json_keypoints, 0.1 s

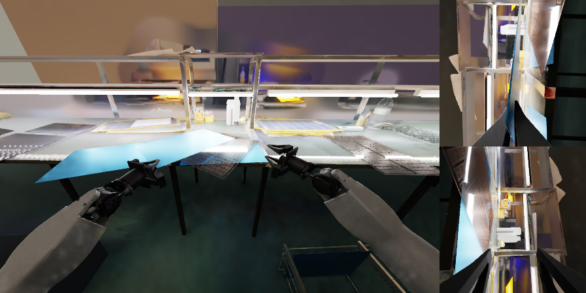R 653 -139 104, 78 62 5, -4 -2 100, 54. L 617 310 77, 95 -33 1, 0 -2 -100, 3. Base. Camera 147 60 382, 89 0 -45, 1 -100 0
{"right": {"points": [559.6, -214.2, 98.6, 654.9, -138.6, 67.5, 651.6, -140.1, 140.9]}, "left": {"points": [503.8, 348.9, 76.1, 617.2, 309.4, 65.0, 617.2, 309.9, 88.5]}, "base": [0.0, 0.0, 0.000]}

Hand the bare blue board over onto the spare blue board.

{"right": {"points": [559.3, -214.2, 96.4, 654.3, -138.6, 64.1, 651.6, -140.0, 138.2]}, "left": {"points": [498.0, 370.2, 77.4, 612.9, 335.6, 68.1, 612.9, 335.9, 88.1]}, "base": [0.0, 0.0, -0.001]}
